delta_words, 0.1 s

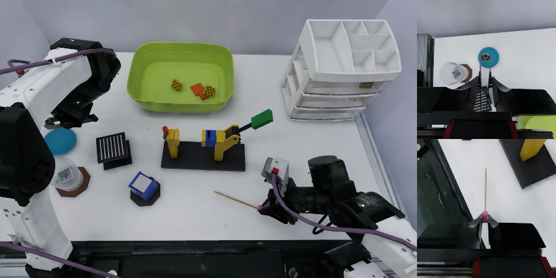R 160 628 153, -74 65 20, 43 22 88, 13. L -361 558 368, -80 60 -2, 3 7 100, 33. Camera 704, 2 87 49, 100 -3 0

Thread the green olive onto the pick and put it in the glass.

R left 46 up 41 away 30 tipaway 2 ccw 1 tipleft 5 close 13 L right 16 up 42 near 13 tipnear 3 cw 8 tipleft 2 close 33
